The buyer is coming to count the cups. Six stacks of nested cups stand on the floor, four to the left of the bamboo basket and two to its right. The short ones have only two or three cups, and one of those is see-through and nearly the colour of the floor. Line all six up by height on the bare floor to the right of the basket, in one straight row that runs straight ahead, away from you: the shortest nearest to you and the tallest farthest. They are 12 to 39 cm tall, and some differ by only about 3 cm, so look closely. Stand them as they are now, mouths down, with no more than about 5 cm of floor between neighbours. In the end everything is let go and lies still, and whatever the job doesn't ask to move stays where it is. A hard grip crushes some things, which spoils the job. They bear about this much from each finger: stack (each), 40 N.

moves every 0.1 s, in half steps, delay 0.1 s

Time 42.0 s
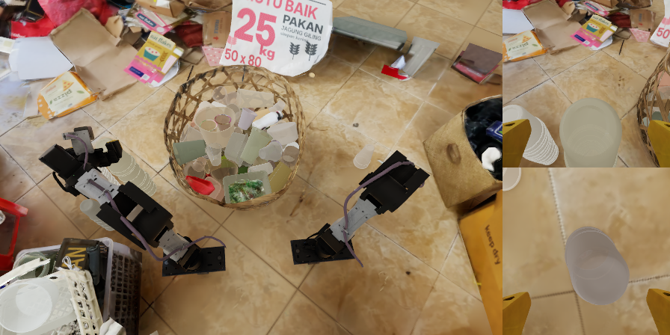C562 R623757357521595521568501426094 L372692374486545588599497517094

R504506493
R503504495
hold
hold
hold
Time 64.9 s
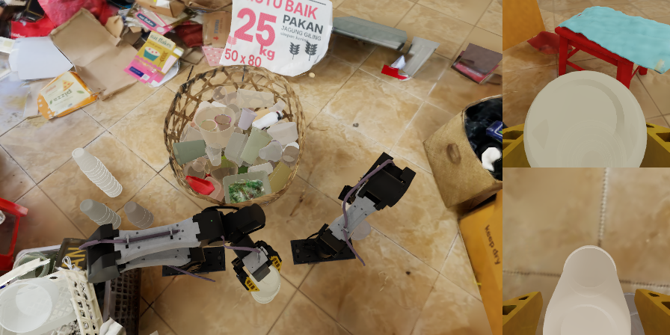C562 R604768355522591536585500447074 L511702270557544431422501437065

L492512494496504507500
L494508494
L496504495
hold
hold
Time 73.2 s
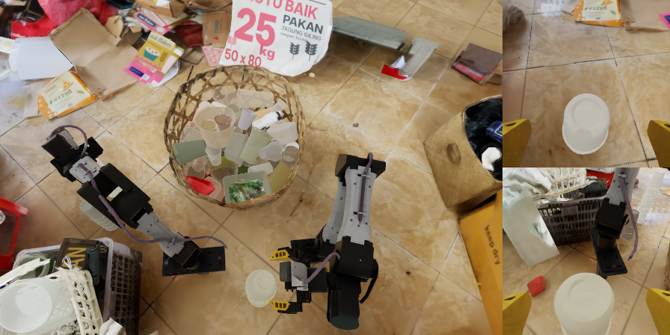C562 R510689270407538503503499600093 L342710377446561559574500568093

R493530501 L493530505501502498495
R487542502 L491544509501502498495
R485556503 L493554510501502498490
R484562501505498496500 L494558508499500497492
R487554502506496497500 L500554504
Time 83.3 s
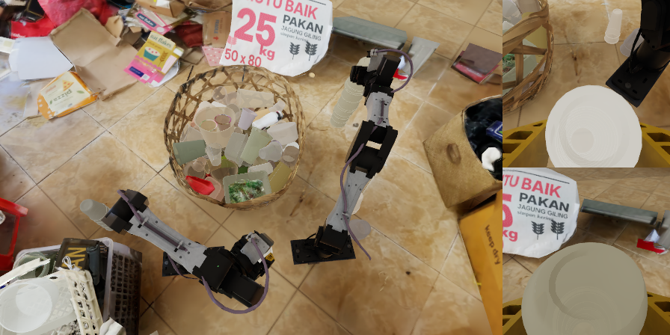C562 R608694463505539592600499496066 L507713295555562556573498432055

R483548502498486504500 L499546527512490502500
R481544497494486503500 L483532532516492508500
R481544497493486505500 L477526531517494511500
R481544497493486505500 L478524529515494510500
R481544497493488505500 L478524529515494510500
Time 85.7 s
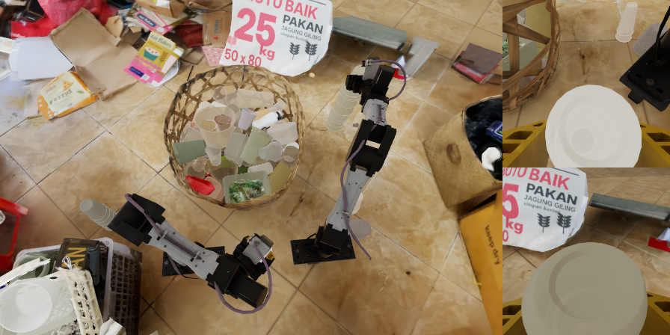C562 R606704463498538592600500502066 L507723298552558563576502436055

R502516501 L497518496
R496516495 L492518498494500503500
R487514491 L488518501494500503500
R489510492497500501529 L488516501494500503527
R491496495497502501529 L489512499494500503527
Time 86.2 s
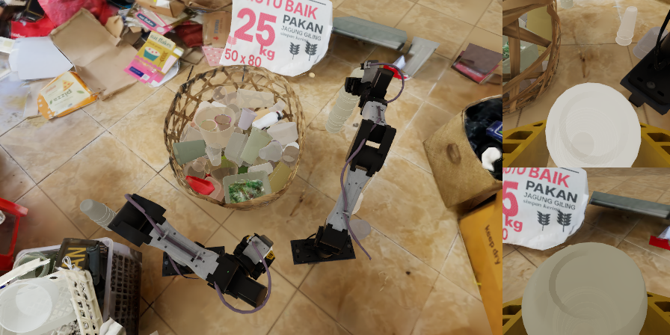C562 R606706463498538592600500502072 L507724299552556564577502436061

R493492496497502501516 L496508495494502503514
R496490495 L499506493493502501500
R496490495 L502506492493502501500
R496490495 L500506491493502501500
R496490495 L500506491493502501500
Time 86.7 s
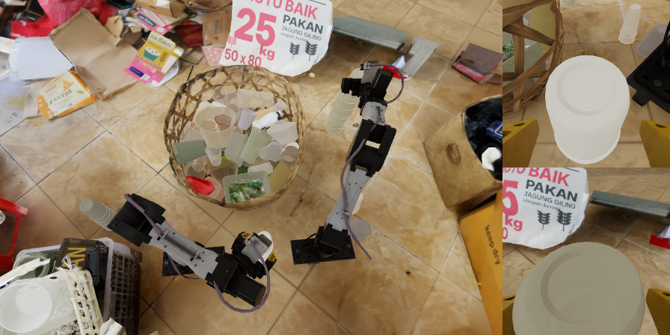C562 R606707463498538592600500502093 L506724300551557564577503436081

R496490495 L501504494493500501500
R497488496 L500504496
R497488496
R496492498
hold
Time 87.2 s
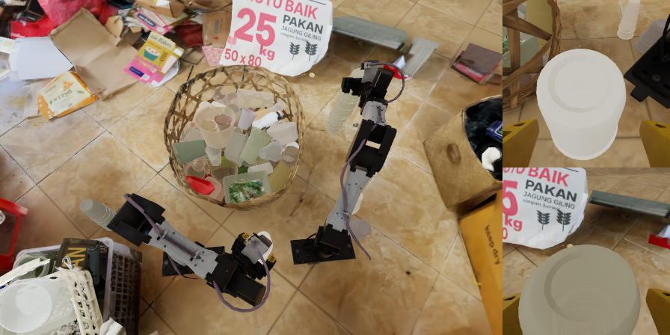C562 R606705462498539592600500502093 L506725299551559562576502435081

R497504501
R497506501
R496504503
R496504503
R497504501
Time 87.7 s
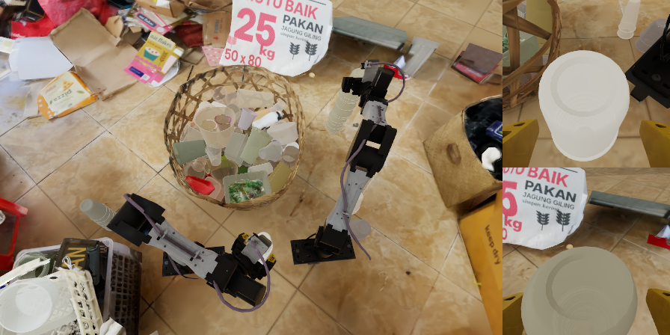C562 R606705462499539592600500501093 L506725299551559562576502435081

R497504501
R500504500
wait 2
R497490496 L499486497
R498476492 L495476497
R499438481 L496440486
R499398472 L499410477498502492500
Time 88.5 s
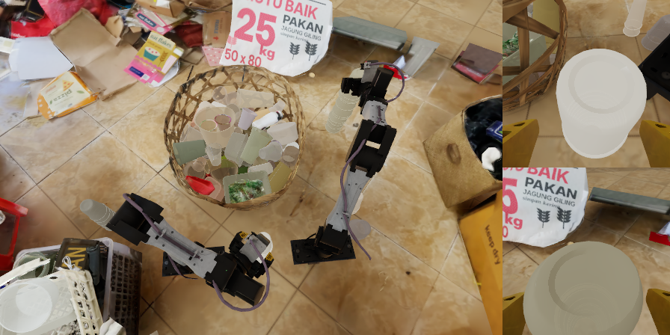C562 R605706461498542591600501502093 L503724300548560564577507436081

R500380470508502498500 L502400474493500487500
R502380471509502496500 L503406477491498486500
R482416452505506496500 L487428507487490491500
R463446433497508496500 L472444532481482497500
R433470404490512497500 L441462568476466503513
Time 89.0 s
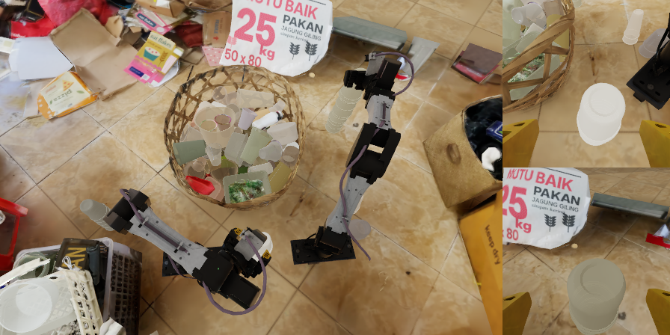C562 R602690453499543590600501501093 L500708300546562564579505439081

R414480389486512497500 L418474590470454509513
R406488378485512499500 L405484590469448511506
R413492374485514499500 L403488580469450511500
R418498373487516500500 L409492565472454510500
R420504374488516498500 L412492555475460509500
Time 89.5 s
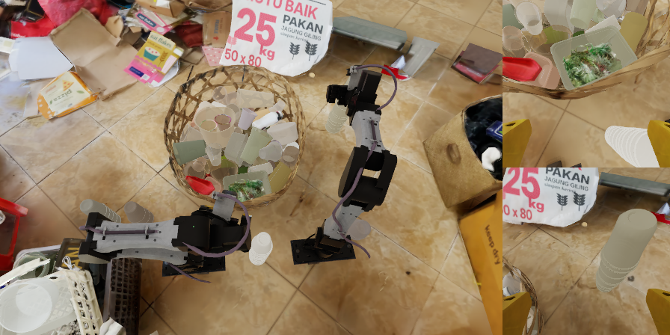C562 R581687427502553585600501497093 L479702321514574566598497482093

R422508375489514499500 L415494545478464507500
R424510374489512499500 L418494540480466503500
R424512374491512500500 L419492534484470501500
R426512375491510500500 L415492532488472498500
R426514375494508499500 L412492526492476498500
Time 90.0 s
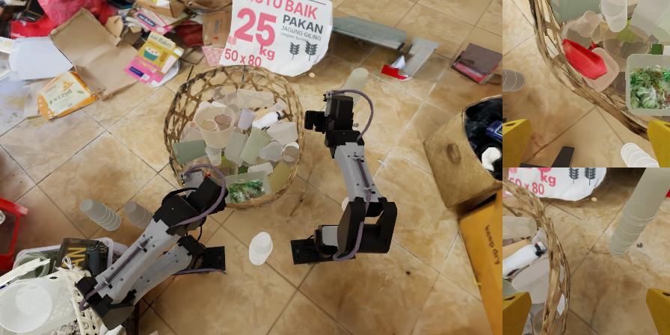C562 R559688398504560580600500496093 L455702331485582556596500526093

R430516377496506500500 L411492523494478499500
R432518376496502500500 L404496519495482497500
R437518376498498499500 L398500521495482497500
R437518376500492500500 L386516523493486496500
R438520377500488500500 L378530526491490495500
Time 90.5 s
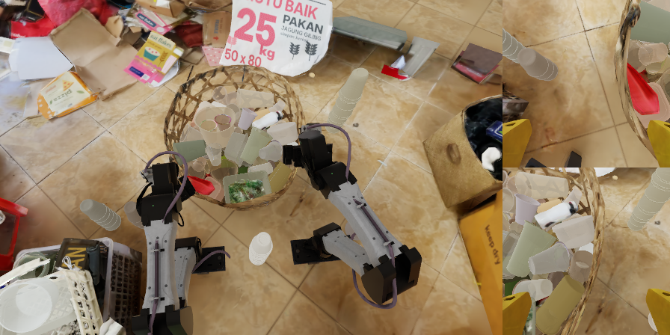C562 R539692368496564576600499507093 L429702334467583545580499560093

R444520384502484501500 L368544523491496495500
R447518391504482502500 L368554518492500494500
R454518399507480504500 L366562513495504493500
R456516404509478505500 L367564511497506494500
R458512408510476507500 L366560510500510496500
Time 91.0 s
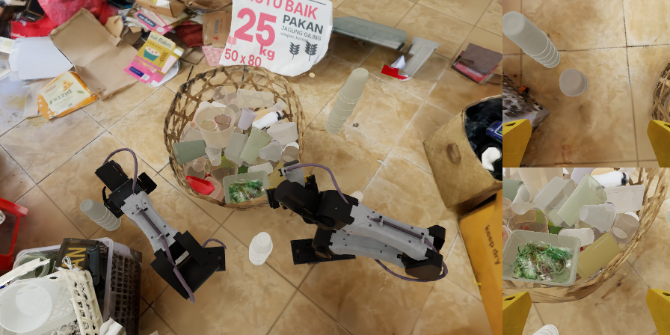C562 R524697338475567570593497536093 L396711336461586534566501575093

R456512409508474511500 L360552512503510499500
R455518401509470514500 L353546513505510503500
R453524392510468512500 L350546513506510506500
R460528393509472514500 L360546512506510506500
R462530396507476517500 L374544512509512505500
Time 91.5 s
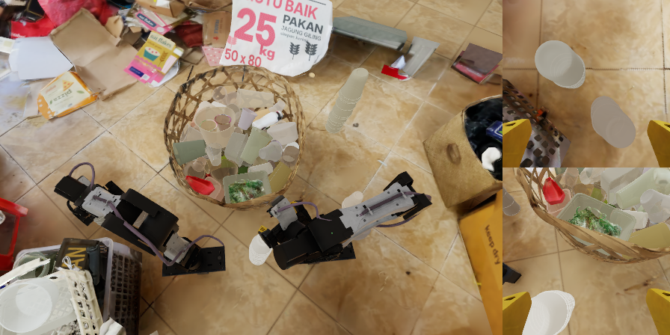C562 R514702313451565558574497567093 L365725334460586531562500578093

R475526428505486516500 L407530514509512505500
R483520455506494514500 L434518517507512504500
R487506482504502514500 L466506521507512504500
R489500494504504509500 L480498521506512506500
R490496502505504507500 L490498519505510503500
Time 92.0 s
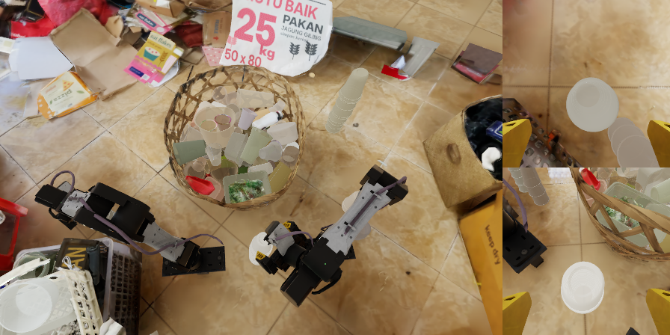C562 R511707300441562552566500575093 L350731333459585533562500578093

R490498502506502506500 L491498518505510503500
R490498502507500504500 L491498518505510503500
R492498502508500502500 L491498518505510503500
R495498502506500501500 L493500512504508502500
R496498503 L495500509
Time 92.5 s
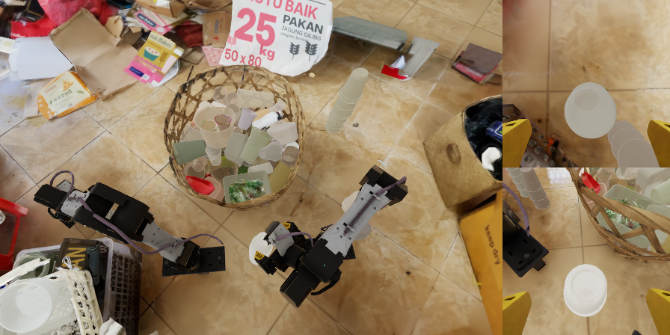C562 R510707300440560553567500574093 L349731335460584535565499576093

L497500505
hold
hold
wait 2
R500508500 L500506500
R497516501 L498512499
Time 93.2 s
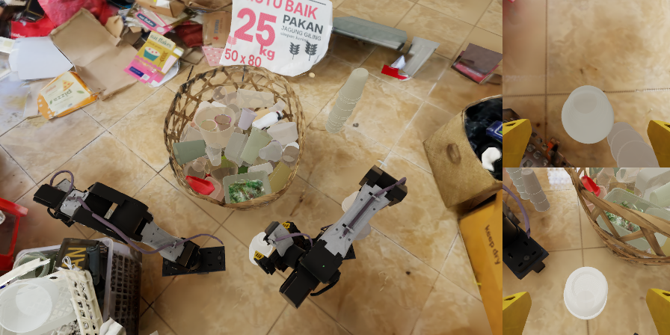C562 R510707300440559554567500574093 L348731336460584537566499575093

R494534506501500498495 L499528502498498499495
R492548511504500497495 L502544501499498497495
R491560518505500496490 L504558500498498495491
R491564518506498494493 L512568499498498492493
R493554517507498490500 L520568497497498489500
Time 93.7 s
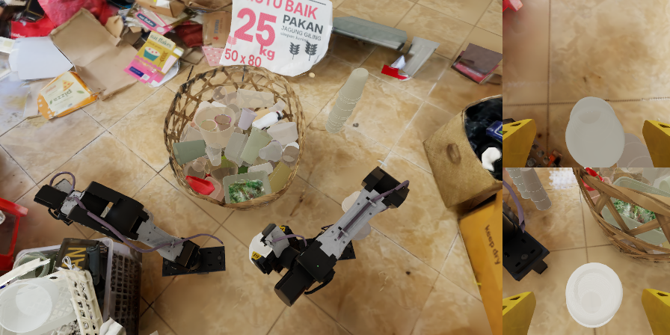C562 R507716300438558553567505574085 L344734337456581538566500575084

R497544514508496489500 L527564496497498489500
R498532508505496491500 L527554496497498489500
R501524507504496493500 L525546495496498491500
R503518504502498492500 L526542493496498491500
R501514503501498494500 L526538493496498491500
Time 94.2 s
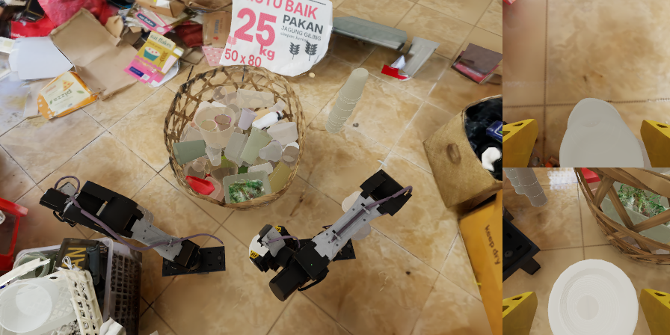C562 R506723302439558554567501574083 L343741337457582538566500575083

R500508500500498496495 L527534492496498491495
R503508499498500495495 L527530492496498491495
R503506499498500495490 L527528492496498491490
R503506499497500496490 L526526493496498491490
R503504499497500496490 L526526493496498491490
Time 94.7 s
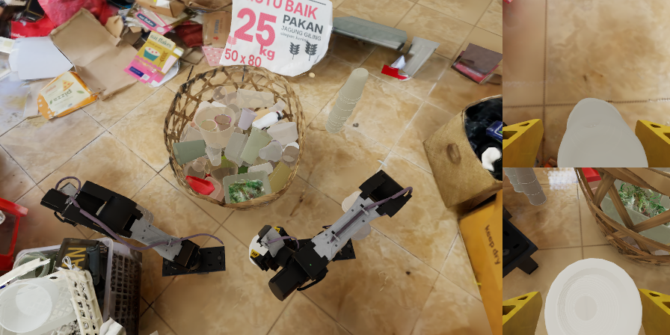C562 R505724303439558554566500575073 L343742337457582538566500575072

R503504499497500496490 L522522493498496492490
R503504499499500497490 L514514496498496495490
R501502498499500497490 L508508498499498497490
R500500500501500498490 L503502499498498499490
R500500500500500500490 L503502499498498499490
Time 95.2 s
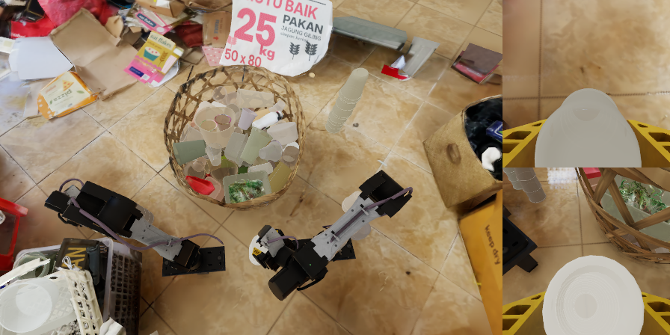C562 R506724302440559554567500575057 L346745336460584537566498575057

R500498500500500500495 L503502499498500499495
R500498500500500500495 L503502499500500500495
R498482499500500500495 L503486499500500500495
R498466499500500500505 L503470499501500498505
R494422499499496502500 L507422504500502500500
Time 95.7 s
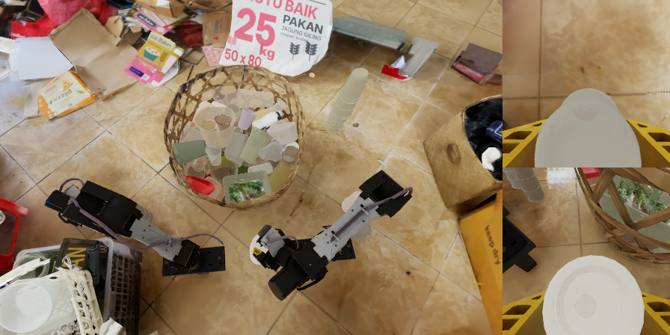C562 R506724303441560555566497575057 L346745336460584536566499575057

R484378496495494509500 L506376510
R475334496493488514500 L505324530505510512500
R475316500495484513500 L493278551510514523500
R481310506498480508500 L505256559514518530500
R484312509502478505500 L520262560515520528500
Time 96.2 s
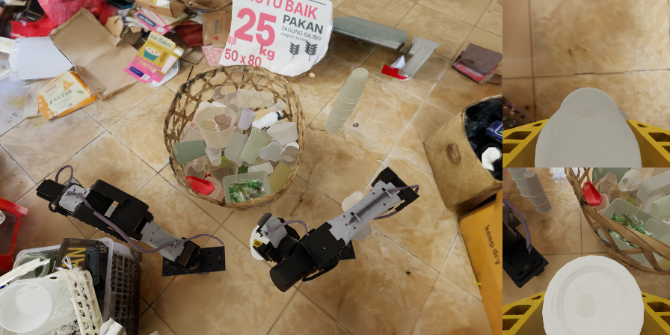C562 R506698304439561551563498577057 L356728337471590533568495573057

R488314510503474504500 L547284552512520524500
R492314511504472502500 L565298548513522523500
R497316514504472500500 L589312541514524521500
R495322513505472498500 L603318536514524521500
R498344517503476499500 L607334529514524521500
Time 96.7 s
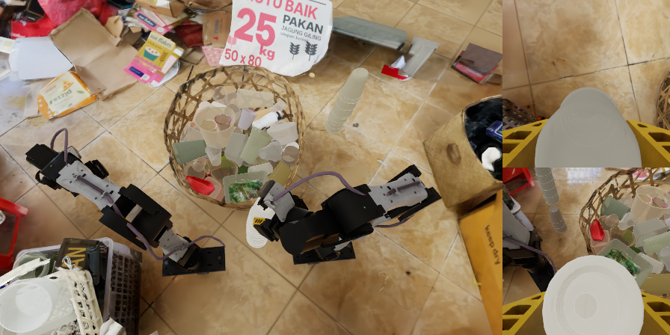C562 R505659309432559544555501584057 L372696346475589538578495563057

R498360521503478499500 L601348527515522519500
R500402521503484499500 L573378516513516518500
R497434514502486501500 L550402513514512516500
R498468504500488500500 L521430507512506515500
R497482496499490502500 L510444503511502513500
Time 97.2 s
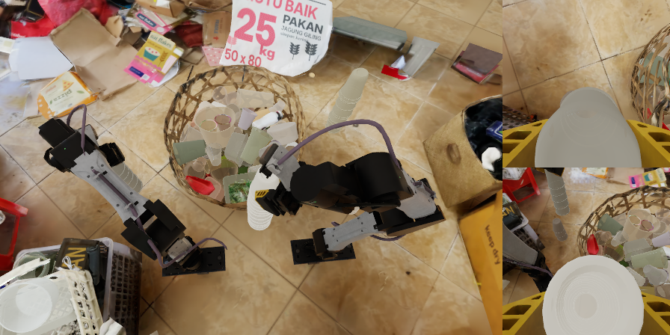C562 R506637315431560541551499586057 L390679351478588543586496551057

R500488491501492503500 L503448499511500513500
R501488494500494504500 L503448499511500513500
R500486496499496506500 L502446501513502514500
R500486496499498506500 L502448501513502514500
R500486496499498506500 L503454499510502512500
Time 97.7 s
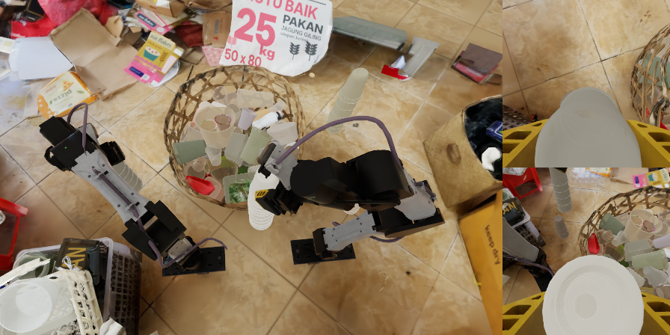C562 R505636315431561539548498588057 L390677351477587544586497552057

R501490498 L502470501507502508500
R500494500 L499490502
hold
L499504502
L499504502
L499504502
L499504502
L499504502
L500504500
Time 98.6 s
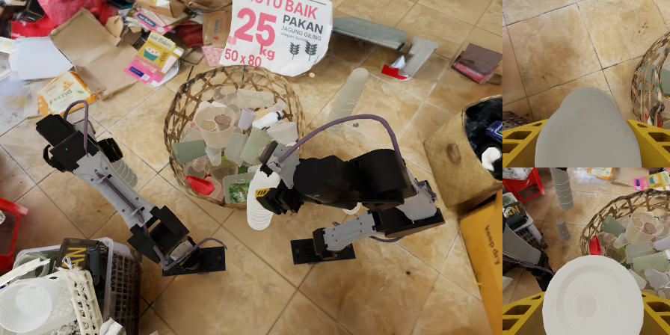C562 R506635315429559539548499588057 L390671350473584547586499551057

L502504501
L502504501
L500504500
R502494510500502500500 L514496503499502497500
R504488522500506500500 L528488503499506497500
R516484556500520500500 L563464509501514498500
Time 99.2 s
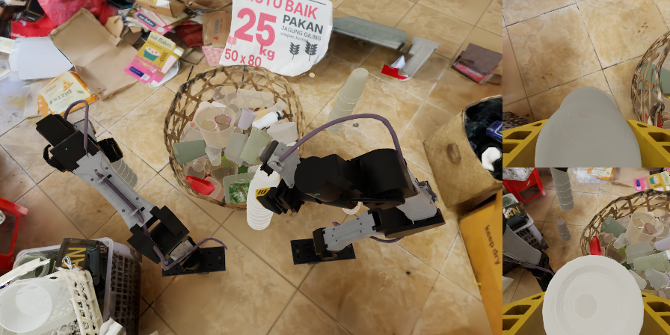C562 R506634316429559539549500587057 L391672351474584547586499550057

R524488583500532496500 L593434513502518501500
R549494608501548494500 L624410518506526506500
R569500618499556493500 L638402517508528506500
R595504616498560495500 L647424517508532506500
R607504609497560496500 L648448520504534505500
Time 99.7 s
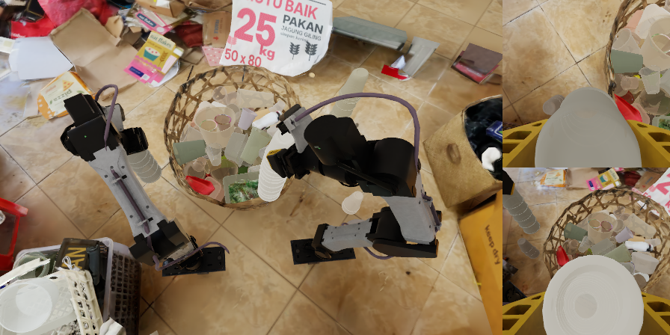C562 R517631337448558563577500563057 L416660355487585551596498528057

R615504595497556496500 L652476512502536501500
R617506587496552498500 L651488510501538503500
R619508583496548498500 L652492495501542503500
R618512585496544498500 L652494483501546503500
R616524589496536500500 L647496467499548502500
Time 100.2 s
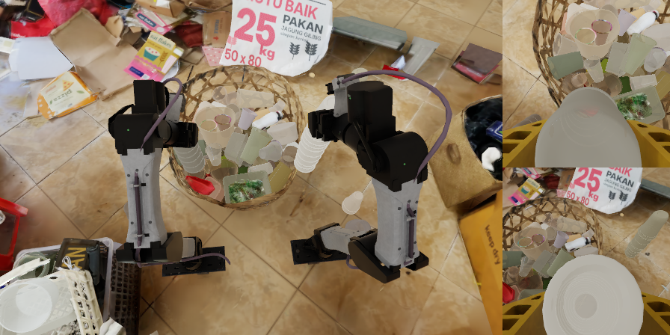C562 R547630359487557581599499516057 L454656359508584554599498487057

R615534590493530501500 L646498455499550502500
R599568595490520502500 L639498438501552503500
R584594601490512502500 L636496427502554501500
R570624603486506504500 L625496410502554501500
R562632596486504504500 L617496399502552501500
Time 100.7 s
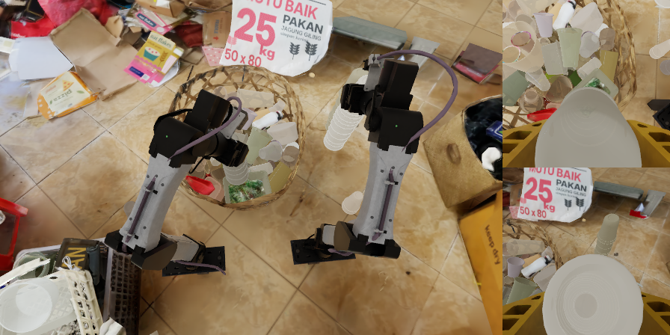C562 R571637381509555583600498491057 L489656347533584543581498442057

R557640593488502505500 L600498383502548501500
R555646593488500505500 L587498374504544502500
R555652588486500506500 L558510377504530502500
R553654587486500506500 L535524383504516502500
R551658583488500505500 L507566413
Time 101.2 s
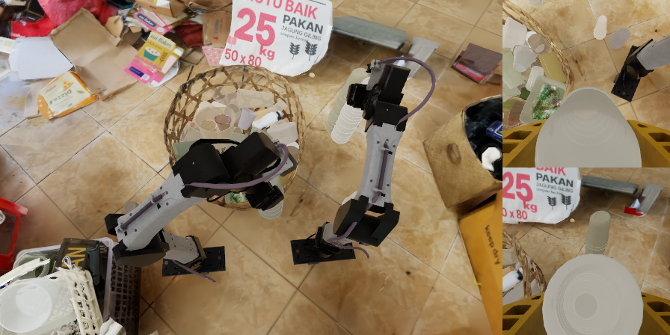C562 R586660402513556582599498486057 L512657318548584525548498413057

R551660579488500505500 L492596442502484501500
R549664574487500507500 L474634468502472505500
R550666572487502507500 L467654478503468504500
R547670566487502507500 L462666487504466505500
R545674560487502507500 L459666492504464505500
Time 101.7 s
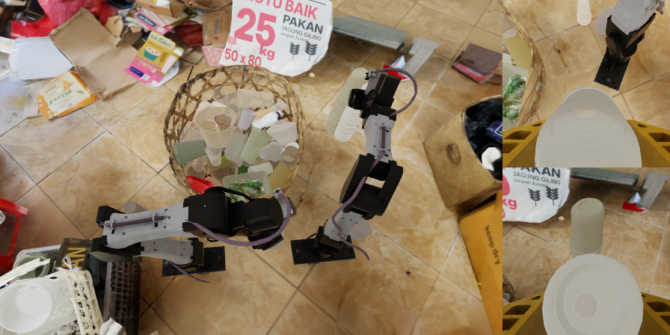C562 R598687422515556582599498483057 L512681302549584524547498412057

R534670543487500507500 L459664496505464503500
R525662529487500507500 L458664498506464501500
R512630515490498506500 L456664502506466501500
R506598510490498506500 L455664503506468501500
R501564498493498505500 L461652509506470501500
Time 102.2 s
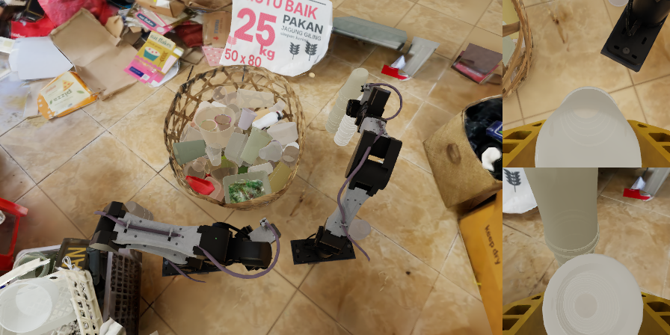C562 R605714433516557580598498482057 L505717297545585529557498418057

R498542495493498505500 L465642511508474502500
R498528492495498504500 L479604518510478503500
R498528490495498504500 L486576522511482506500
R497528489495498504500 L492536523510484503500
R497528489493498505500 L488518523510488503500
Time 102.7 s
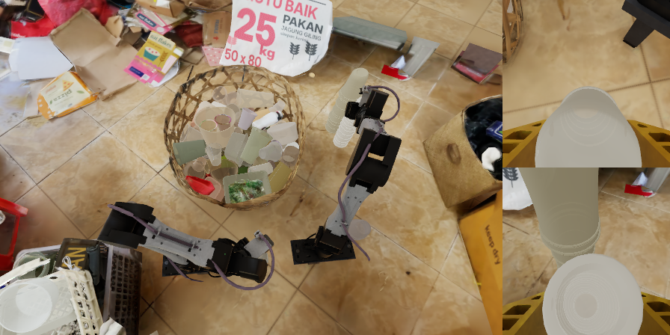C562 R606717434516558580598498482057 L503740295543585532563497423057

R497544489493498505500 L486510522510490503500
R498552492494500503500 L486508522511490501500
R497550494 L487508520510490503500
R497538494 L486508522510490503500
R492518494 L489520517508492502500
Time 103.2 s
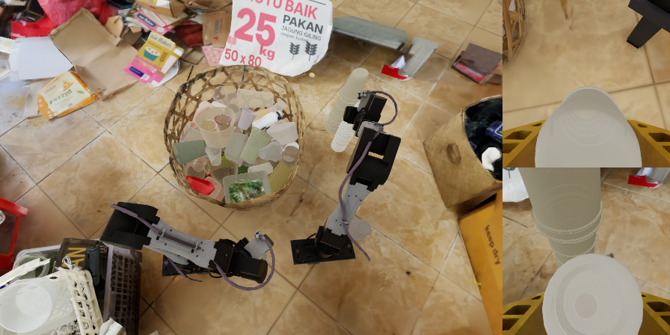C562 R605723433514560579598500482057 L503741296542584534565498424057

R486508493 L492532511506494501500
R488502493500500500526 L494532508
R490498493500500500526 L493526505
R494496494500500500515 L496510503502500501526
R495492497 L493506501499500502526
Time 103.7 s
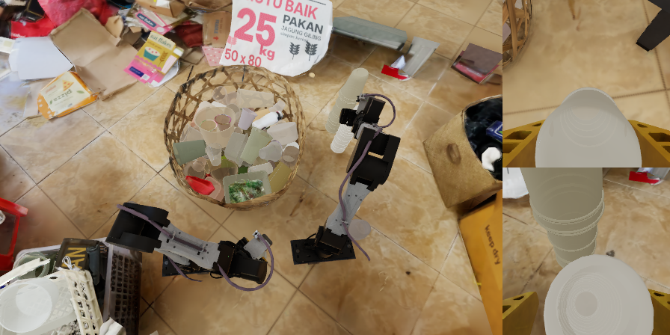C562 R605726432514560578598500482081 L502745298541583538567500426062

R494490499 L494504499498500504514
R494490499 L496502498
R494490499 L496502498
R495490497 L496502498
R496488498 L497502496
R497486501 L497502496
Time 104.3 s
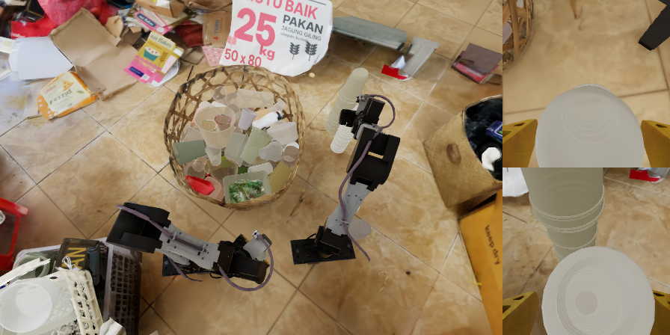C562 R605727432514561578598500482082 L502745298541583539567501426081

R499484502 L500500496
R499486502 L500500496
R497492501
hold
hold
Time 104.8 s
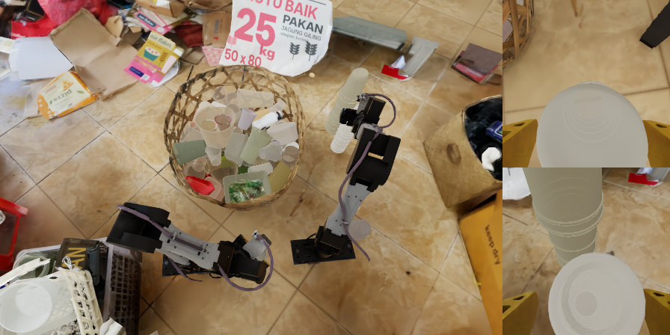C562 R605724432514560579598500482082 L501746298540583538567502426081

hold
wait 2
R503490495 L501488498
R505476491 L499478497
R505440482 L502444492
R506410476 L507414486499502493500
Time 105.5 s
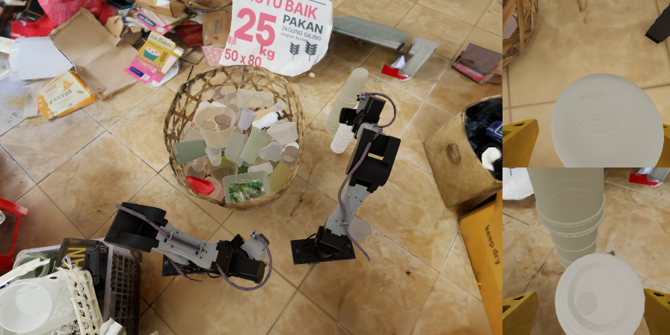C562 R604723431514561578598500483082 L498745298536585538567505426081

R503400477 L516400483498500487500
R502398483505502498500 L516404486498498487500
R483422468503502499500 L495426509493492496500
R462442453498500499500 L477440531487486502500
R433462421493500501513 L447448553479474509512
